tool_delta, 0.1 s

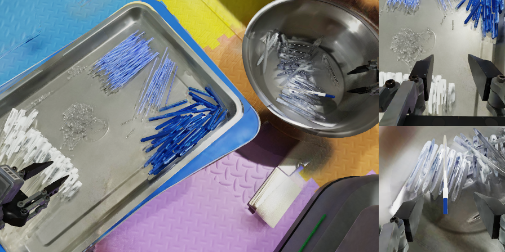R 502 902 373, -62 78 9, 15 0 99, 59. L -239 580 63, 42 73 53, 78 1 -63, 39. Camera 734, 1 97 25, 100 -1 0

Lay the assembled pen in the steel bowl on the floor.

R503498497500501500501 L500500500500500500501
